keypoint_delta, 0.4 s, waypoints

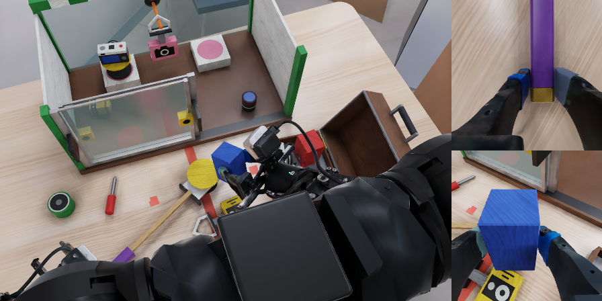R 10 680 344, -73 46 50, 61 11 78, 40. L -226 762 150, 39 80 45, 74 2 -67, 20. Camera 787, 0 88 48, 100 0 0

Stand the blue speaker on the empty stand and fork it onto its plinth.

R480520509489464503468456492 L500499501491501507509502490
